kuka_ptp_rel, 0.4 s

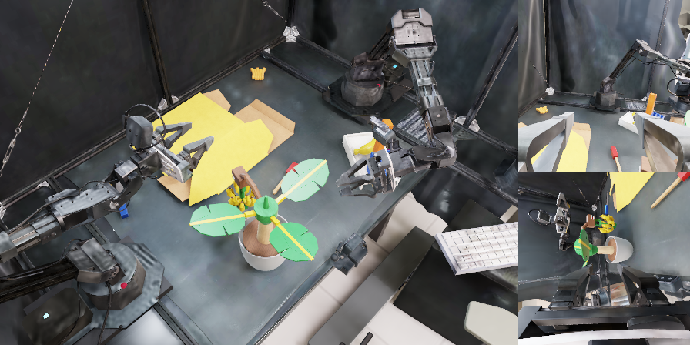R joints 52 33 -16 109 -85 6, -260 8 210, 60 73 -34, -7 -37 -93, 48. L joints 3 -56 70 -1 -16 -3, 12 176 305, 4 -100 1, -99 -3 10, 63. Camera -510 512 918, 45 -44 -78, -71 -71 0

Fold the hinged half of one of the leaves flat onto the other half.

R: PTP_REL {A1 -4.16, A2 0.92, A3 0.54, A4 -1.30, A5 4.20, A6 0.17}
R: GRIP(47.8)
